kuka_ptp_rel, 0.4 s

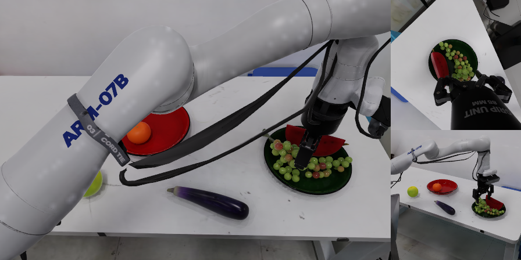R joints 32 110 165 -25 -59 -98 -51, 592 -247 88, 3 -3 -100, -99 10 -4, 83. Camera 134 -190 611, 58 31 -75, 46 -89 -2

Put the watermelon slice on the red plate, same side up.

PTP_REL {A1 1.30, A2 -0.64, A3 -0.92, A4 -1.08, A5 -3.12, A6 5.99, A7 5.26}
GRIP(75.5)
